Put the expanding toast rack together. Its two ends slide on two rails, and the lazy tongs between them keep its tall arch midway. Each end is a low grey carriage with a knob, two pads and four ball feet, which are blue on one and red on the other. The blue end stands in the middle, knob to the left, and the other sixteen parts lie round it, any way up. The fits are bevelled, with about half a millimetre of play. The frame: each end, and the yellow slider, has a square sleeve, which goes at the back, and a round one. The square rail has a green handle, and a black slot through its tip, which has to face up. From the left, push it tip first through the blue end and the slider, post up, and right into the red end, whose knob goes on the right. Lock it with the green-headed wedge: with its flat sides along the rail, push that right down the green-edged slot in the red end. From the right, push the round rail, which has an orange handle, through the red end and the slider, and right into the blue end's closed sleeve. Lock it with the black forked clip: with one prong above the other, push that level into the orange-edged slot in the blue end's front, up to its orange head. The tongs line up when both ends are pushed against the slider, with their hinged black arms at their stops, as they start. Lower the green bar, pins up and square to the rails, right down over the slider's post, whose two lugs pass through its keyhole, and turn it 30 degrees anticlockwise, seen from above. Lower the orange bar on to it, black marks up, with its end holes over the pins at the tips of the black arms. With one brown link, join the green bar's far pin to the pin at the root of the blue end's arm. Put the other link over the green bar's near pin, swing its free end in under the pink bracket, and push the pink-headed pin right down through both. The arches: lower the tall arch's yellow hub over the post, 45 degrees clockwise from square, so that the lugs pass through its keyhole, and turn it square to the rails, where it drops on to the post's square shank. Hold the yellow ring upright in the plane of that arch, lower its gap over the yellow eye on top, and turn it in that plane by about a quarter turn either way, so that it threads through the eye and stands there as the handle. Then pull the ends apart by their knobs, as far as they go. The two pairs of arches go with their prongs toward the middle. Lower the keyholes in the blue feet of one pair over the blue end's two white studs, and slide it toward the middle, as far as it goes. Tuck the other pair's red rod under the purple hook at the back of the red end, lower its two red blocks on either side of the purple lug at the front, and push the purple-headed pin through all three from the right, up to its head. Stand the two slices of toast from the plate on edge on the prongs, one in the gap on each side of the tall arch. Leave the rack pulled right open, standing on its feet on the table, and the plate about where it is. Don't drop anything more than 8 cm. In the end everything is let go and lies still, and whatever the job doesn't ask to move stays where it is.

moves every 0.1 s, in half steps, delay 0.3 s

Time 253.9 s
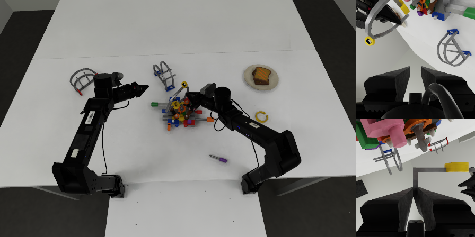C561 R507690389423523560436472429008 L460671383568539562432565534020

R525502511514510467492 L431526469493480528500
R514502507507506480492 L434526465491480528500
R504502502502502490492 L434526461491482528500
L438524457489484527500
